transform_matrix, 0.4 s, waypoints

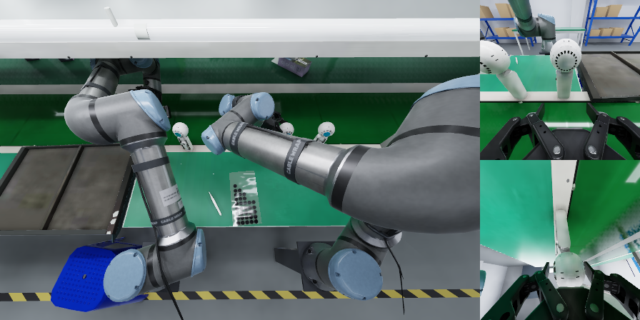R 510 -205 140, 9 -81 -58, 100 6 6, 76. L 581 412 71, -83 0 -56, 0 100 0, 88. Camera 70 3 748, 44 0 -90, 0 -100 0
right matrix: 0.016 0.996 0.089 0.510 0.583 0.063 -0.810 -0.205 -0.812 0.065 -0.579 0.140; gripper: 0.076
left matrix: -0.564 -0.002 -0.826 0.581 -0.001 1.000 -0.002 0.412 0.826 0.000 -0.564 0.071; gripper: 0.088

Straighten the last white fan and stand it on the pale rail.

right matrix: 0.013 0.996 0.092 0.504 0.591 0.066 -0.804 -0.176 -0.807 0.065 -0.587 0.161; gripper: 0.087
left matrix: -0.565 -0.003 -0.825 0.581 -0.001 1.000 -0.003 0.412 0.825 -0.001 -0.565 0.071; gripper: 0.087
